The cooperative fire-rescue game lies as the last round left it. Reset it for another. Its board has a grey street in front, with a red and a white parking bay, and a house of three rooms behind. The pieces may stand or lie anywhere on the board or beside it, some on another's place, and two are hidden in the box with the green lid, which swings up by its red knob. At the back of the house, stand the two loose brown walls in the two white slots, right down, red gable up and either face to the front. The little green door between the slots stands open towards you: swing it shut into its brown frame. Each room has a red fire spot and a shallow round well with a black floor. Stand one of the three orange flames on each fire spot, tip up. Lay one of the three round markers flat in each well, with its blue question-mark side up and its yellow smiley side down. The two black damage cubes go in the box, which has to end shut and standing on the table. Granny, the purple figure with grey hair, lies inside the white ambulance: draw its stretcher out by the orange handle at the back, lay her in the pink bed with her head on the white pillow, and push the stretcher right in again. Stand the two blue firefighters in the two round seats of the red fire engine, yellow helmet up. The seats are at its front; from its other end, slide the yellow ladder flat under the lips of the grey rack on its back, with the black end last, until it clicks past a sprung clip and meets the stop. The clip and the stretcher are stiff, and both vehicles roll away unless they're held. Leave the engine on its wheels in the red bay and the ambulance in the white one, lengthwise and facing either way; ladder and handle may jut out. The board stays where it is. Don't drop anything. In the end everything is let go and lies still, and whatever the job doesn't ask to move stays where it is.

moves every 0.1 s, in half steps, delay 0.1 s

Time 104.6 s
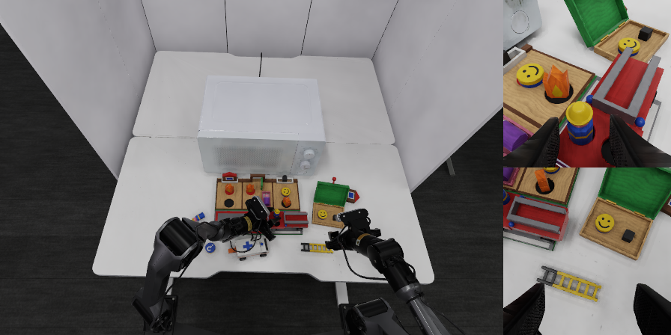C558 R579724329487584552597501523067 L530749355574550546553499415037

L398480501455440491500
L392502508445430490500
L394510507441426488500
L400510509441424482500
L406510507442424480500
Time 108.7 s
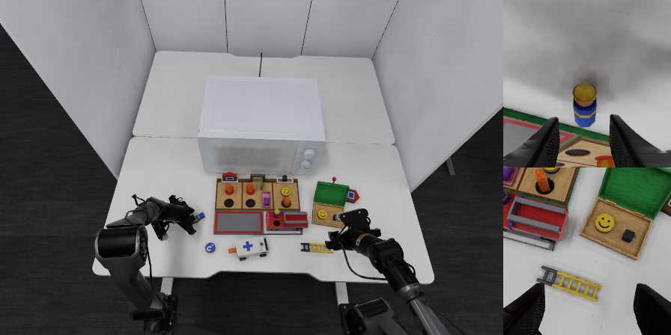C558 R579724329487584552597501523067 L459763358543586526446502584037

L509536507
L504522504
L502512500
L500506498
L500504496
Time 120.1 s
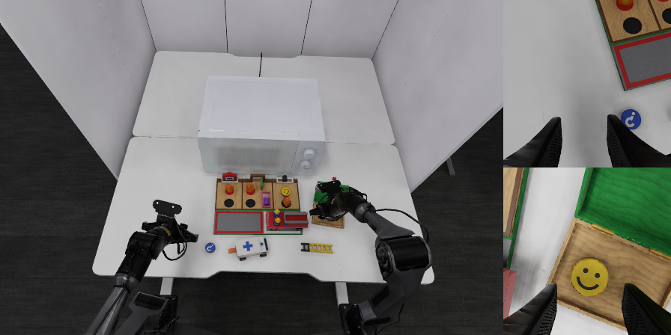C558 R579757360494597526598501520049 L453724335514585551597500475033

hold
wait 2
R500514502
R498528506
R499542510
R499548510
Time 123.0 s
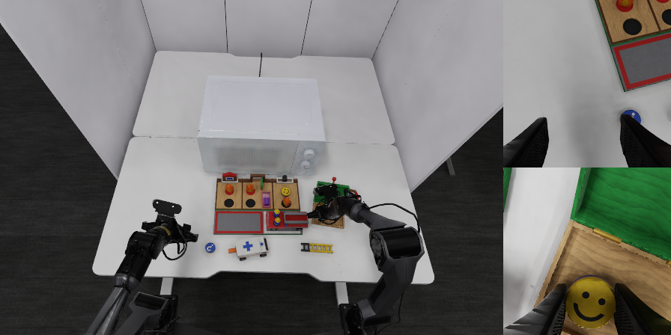C558 R578763362493595529598500521036 L453724335514585551597500475054

R471418510543444481490
R455424511546430475490
R441434512548424473490
R433442513546420471490
R429446513546420471490
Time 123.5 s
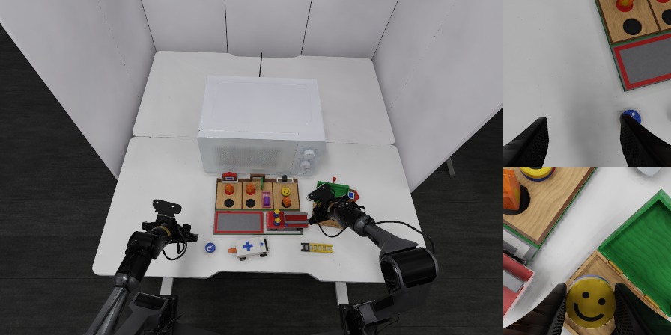C558 R570750363488585552578475558036 L453724335514585551597500475054

R427448513546420469490
R425450513548422469490
R425450511550422470490
R425450511552424470490
R424448509552424470490
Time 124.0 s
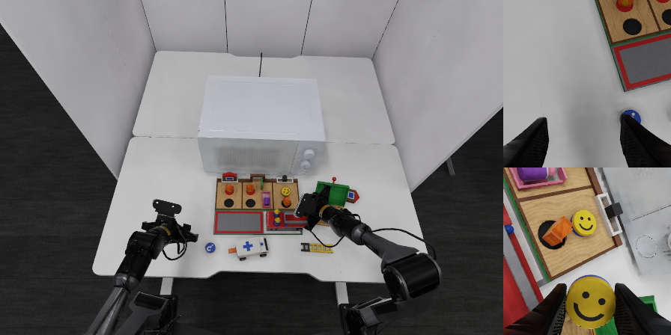C558 R557742366472570566530441575036 L453724335514585551597500475054

R422446507554424472490 L513494511498496494500
R420448506556424472490 L525488520495492488500
R420450506556426472490 L549476541486480471500
R422456505558428472490 L568470553475472456500
R420452508560430474490 L582464560468462438500
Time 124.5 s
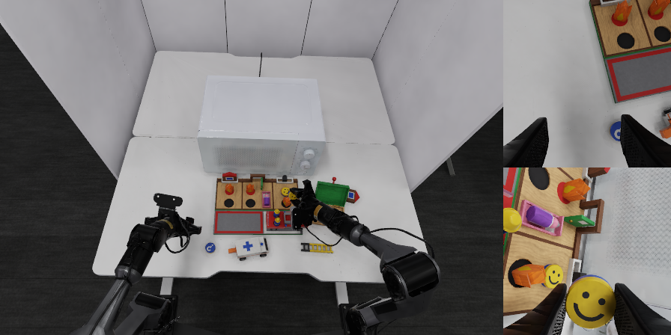C558 R542734367449553568480416551035 L459719341519585549598488483054

R418446510564430475490 L589464562463458428500
R419444512565434479490 L586464560461454423500
R418444510567434481490 L584464560459454423500
R414444508569434485490 L582464560459454423500
R412442506569434487490 L582462560461456423500
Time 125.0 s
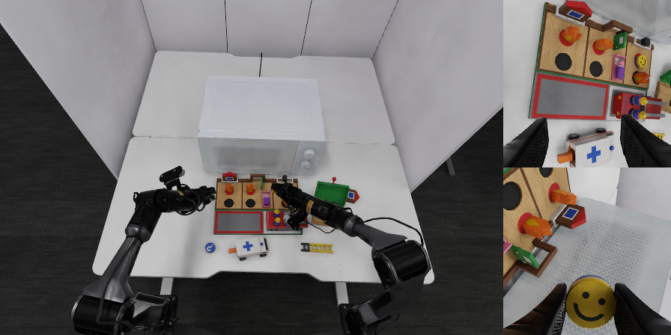C558 R526725370425535556455411495035 L477711355548579538578442521054

R412444504570438491490 L582464558463460428500
R414444502568442493490 L580464557465464434500
R422450499558452496490 L572476553472470446500
R430454499550458499490 L566488550479474457500
R442462496538468501490 L553500538486482473500
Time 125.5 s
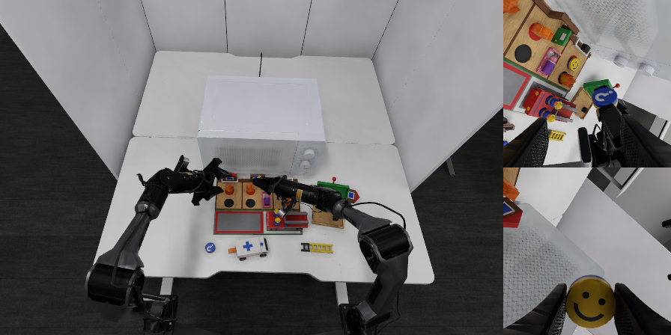C558 R510716372409519536462427443035 L492706366569562537540424552054

R452468495530476502490 L540508529493488484500
R468478496518484501490 L523508518497494492500
R482486495510490501490 L513506511498496494500
R490490497504496502490 L507502508
R492492497 L504502506
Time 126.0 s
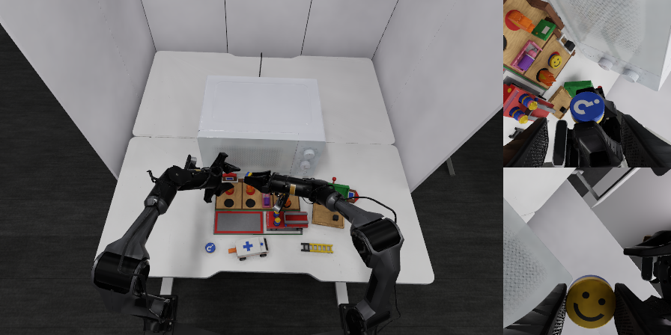C558 R505713372405515529469435431035 L496707369571559539533424556054

R492492497 L504502504
R492492497 L504502504
R494492498 L502502504
R496492500
R498494502
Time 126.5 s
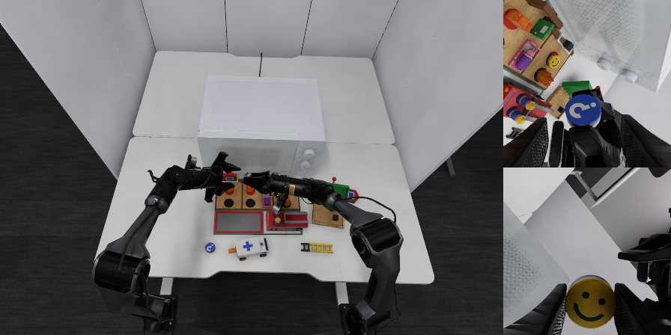C558 R504712371405514528470435430035 L497707369571559539532424557054

R498496500
hold
hold
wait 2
L510508505
L519516513502500502500
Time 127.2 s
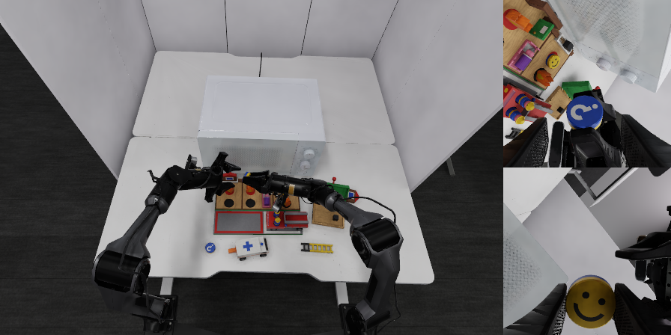C558 R504712371405514528470435430035 L497707370571559539532424556054

L529522518
L534526522
L529522518
L523518516
L513508509
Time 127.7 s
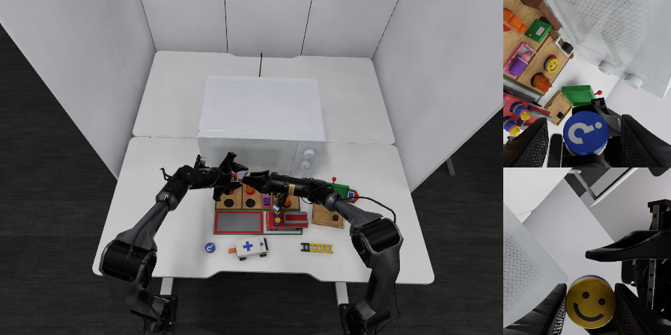C558 R504712371405514528470435430035 L503713373571559539533424556054

L506502506
hold
hold
hold
L500500500500500500471
